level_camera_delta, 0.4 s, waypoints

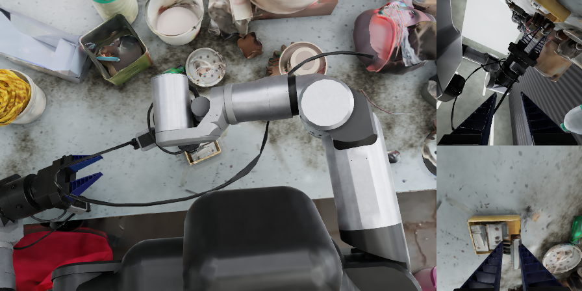R -76 956 188, -4 100 6, -39 -7 92, 27. L -259 851 83, 93 -19 31, -18 51 84, 44. Camera 1024, 0 99 15, 100 0 0

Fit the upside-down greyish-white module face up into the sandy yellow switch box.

R499503499500500500473 L500500500500500500501
